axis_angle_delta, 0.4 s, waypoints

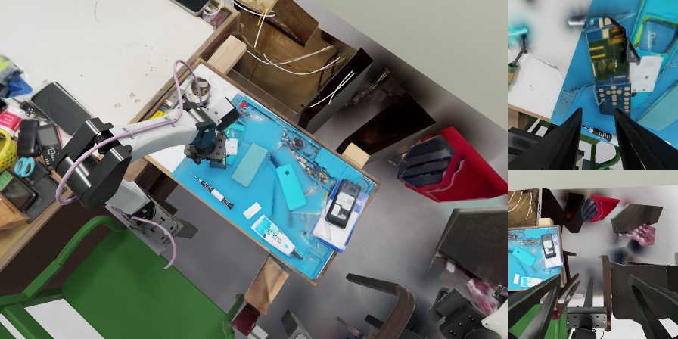R 276 -354 315, 48 1 -87, -1 -100 -1, 90. L 238 281 42, -2 2 -100, 52 -86 -3, 43. Camera 112 7 963, 19 15 -97, 64 -77 0

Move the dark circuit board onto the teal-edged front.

left position: 1.4 -1.3 -0.6; rotation: -0.51 -0.29 0.81 11.0; gripper: 6.4
